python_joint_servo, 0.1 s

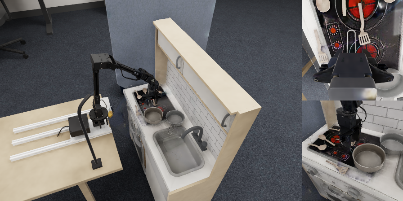R joints 3 8 30 1 51 -78, 284 18 51, 1 -1 -100, 99 -16 1, 42. Camera 11 -735 864, 24 67 -71, 94 -34 0
arm.servo_j([0.059, 0.145, 0.521, 0.024, 0.883, -1.363])
arm.gripper.move(0.042)

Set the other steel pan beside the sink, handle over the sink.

arm.servo_j([0.059, 0.153, 0.528, 0.024, 0.865, -1.361])
arm.gripper.move(0.043)
